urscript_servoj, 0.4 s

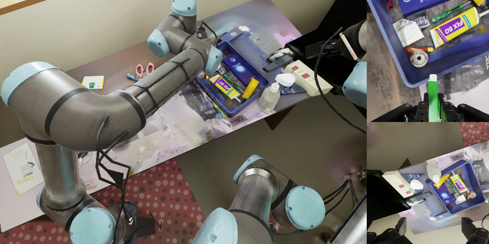R joints 44 -126 109 -95 -71 -42, 375 -373 433, 48 -2 -88, 1 100 -2, 87. L joints 50 -62 85 -114 -90 -137, 594 -23 129, 1 -2 -100, -99 -12 0, 17. Camera -12 35 957, 39 -2 -92, -10 -100 -2
servoj([0.7737, -2.2018, 1.9084, -1.6595, -1.2371, -0.7263]) # right
rq_move(2) # right
servoj([0.8679, -1.0803, 1.4829, -1.9896, -1.5762, -2.3863]) # left
rq_move(206) # left

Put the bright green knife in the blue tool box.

servoj([0.7024, -0.8772, 1.1733, -1.9339, -1.5798, -1.7309]) # left
rq_move(255) # left
